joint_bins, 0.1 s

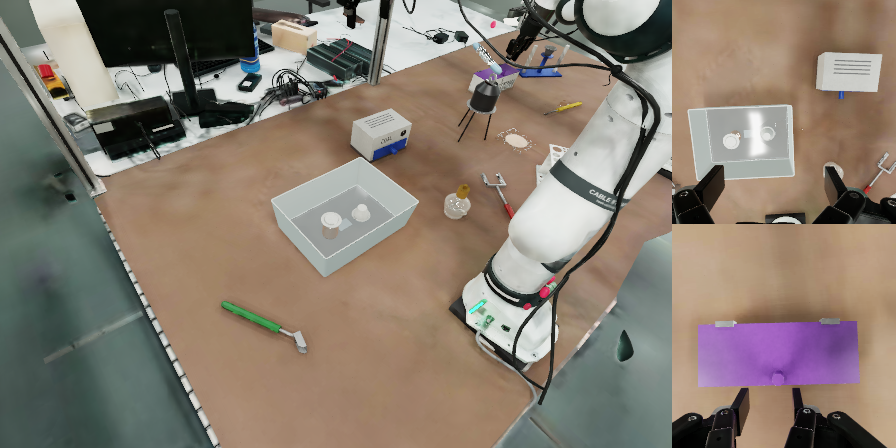R joints 8 19 4 -118 -8 146 24, 623 -409 154, 20 -2 -98, -10 -99 0, 42. L joints -1 0 2 -89 -2 86 3, 541 537 486, -3 -4 -100, -3 -100 5, 89. Camera -57 1133 788, 48 -45 -76, -62 -78 7

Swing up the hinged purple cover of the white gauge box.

128 130 128 128 128 130 128 121 128 128 128 128 128 128 128 255
